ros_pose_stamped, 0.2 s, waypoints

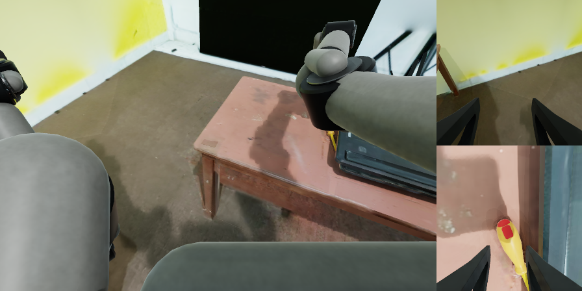R 593 -290 58, 12 -31 -94, -46 -86 22, 34. L 512 580 245, 71 67 -21, 67 -74 -10, 50. Base. Camera 63 61 482, 67 -1 -74, 0 -100 1
right_pose: {position: {x: 0.5930, y: -0.2902, z: 0.0579}, orientation: {x: 0.960, y: -0.224, z: 0.094, w: 0.137}}
right_gripper: {position: 0.0337}
left_pose: {position: {x: 0.5115, y: 0.5797, z: 0.2450}, orientation: {x: -0.735, y: -0.251, z: -0.573, w: 0.261}}
left_gripper: {position: 0.0500}
base: {forward: 0.0000, left: 0.0000, turn_left: 0.000}

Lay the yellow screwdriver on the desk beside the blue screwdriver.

right_pose: {position: {x: 0.5943, y: -0.2910, z: 0.0563}, orientation: {x: 0.960, y: -0.224, z: 0.096, w: 0.138}}
right_gripper: {position: 0.0351}
left_pose: {position: {x: 0.5116, y: 0.5797, z: 0.2451}, orientation: {x: -0.735, y: -0.251, z: -0.573, w: 0.261}}
left_gripper: {position: 0.0496}
